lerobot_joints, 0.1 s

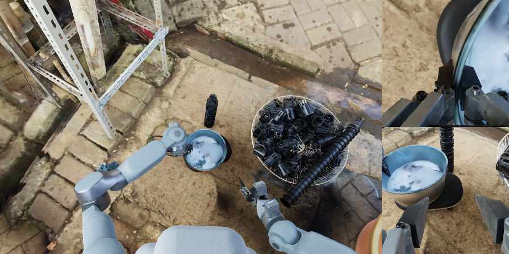R joints -72 14 -20 125 53 9 30, 375 -203 299, 80 31 -51, 37 -93 0, 54. L joints 16 -67 39 -72 -132 27 -67, 508 53 149, 10 -13 -99, 26 -95 15, 4. Camera 68 22 1519, 39 1 -92, 4 -100 1
{"right_j1.pos": -72.2, "right_j2.pos": 14.1, "right_j3.pos": -20.4, "right_j4.pos": 124.6, "right_j5.pos": 52.9, "right_j6.pos": 9.3, "right_j7.pos": 29.6, "right_grip.pos": 53, "left_j1.pos": 15.6, "left_j2.pos": -66.8, "left_j3.pos": 39.3, "left_j4.pos": -72.4, "left_j5.pos": -131.8, "left_j6.pos": 27.4, "left_j7.pos": -66.7, "left_grip.pos": 4}

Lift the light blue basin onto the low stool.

{"right_j1.pos": -72.2, "right_j2.pos": 14.1, "right_j3.pos": -20.4, "right_j4.pos": 124.6, "right_j5.pos": 52.9, "right_j6.pos": 9.3, "right_j7.pos": 29.6, "right_grip.pos": 54, "left_j1.pos": 13.8, "left_j2.pos": -68.0, "left_j3.pos": 40.6, "left_j4.pos": -70.7, "left_j5.pos": -132.6, "left_j6.pos": 27.2, "left_j7.pos": -65.6, "left_grip.pos": 0}
